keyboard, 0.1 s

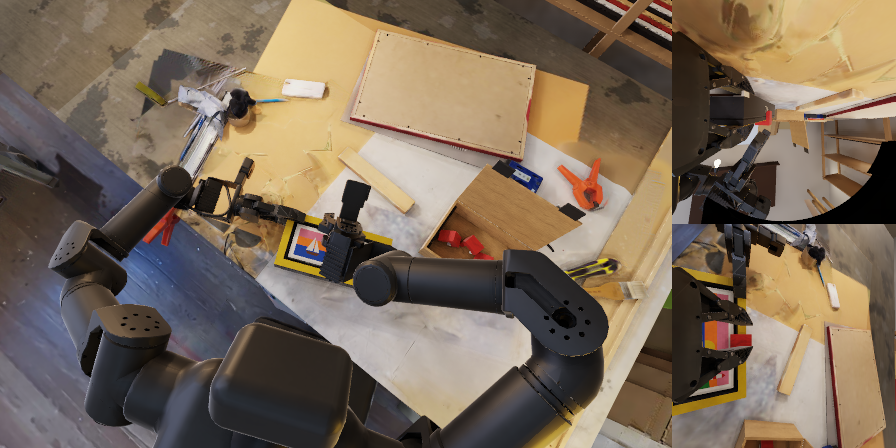R 27 840 260, 1 86 52, 96 13 -24, 42. L -80 897 279, 97 14 -21, 14 -99 -3, 57. Camera 957, 1 96 29, 100 -1 0

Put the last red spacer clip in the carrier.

R> f3 L> x41
